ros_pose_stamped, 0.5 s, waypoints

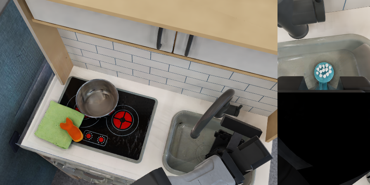R 390 -320 15, 59 -4 -81, -12 -99 -4, 16. Camera 159 -163 823, 40 12 -91, 29 -96 0
pose: {position: {x: 0.3898, y: -0.3201, z: 0.0146}, orientation: {x: -0.949, y: 0.064, z: -0.309, w: 0.002}}
gripper: {position: 0.0161}

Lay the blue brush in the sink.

pose: {position: {x: 0.3993, y: -0.3293, z: 0.0145}, orientation: {x: -0.949, y: 0.066, z: -0.310, w: -0.008}}
gripper: {position: 0.0105}
